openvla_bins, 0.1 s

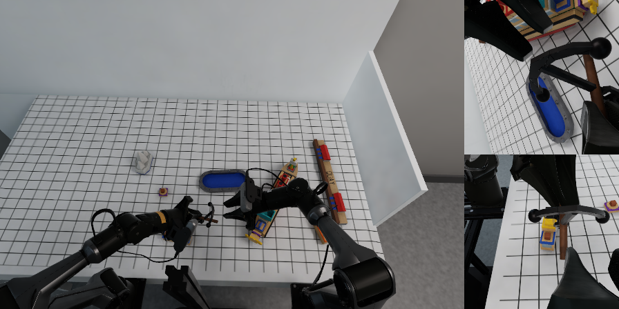R -10 167 829, -87 31 40, 3 -77 64, 32. L -106 187 842, 63 7 77, -45 85 29, 9. Camera 988, 2 -54 -84

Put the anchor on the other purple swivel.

127 130 128 128 128 128 80 128 128 128 128 128 128 0
